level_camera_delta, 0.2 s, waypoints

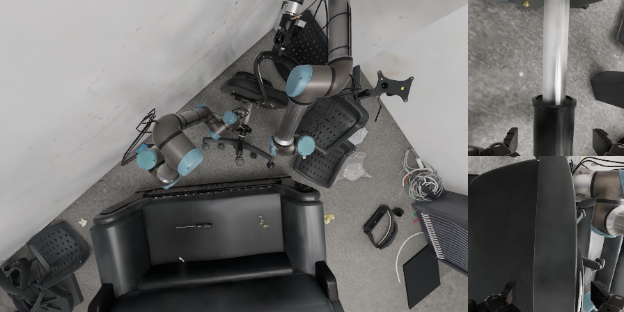R 277 979 455, -23 55 -81, 11 -81 -58, 87. L 131 1267 50, 37 91 -21, 87 -41 -27, 87. Camera 1529, 5 99 -11, 100 -5 0

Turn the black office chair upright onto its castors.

R498502494500500500500 L503509498500500500500
